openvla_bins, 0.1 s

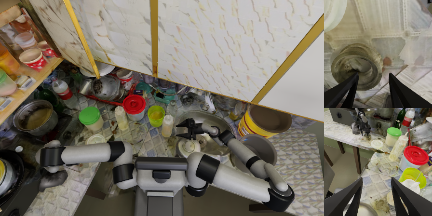R 85 121 906, -92 14 37, 3 -91 42, 48. L -552 339 1100, -1 54 84, 32 80 -51, 50. Camera 1167, 2 -54 -84

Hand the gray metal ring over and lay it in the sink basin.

128 128 128 128 128 128 135 129 129 129 128 128 128 141
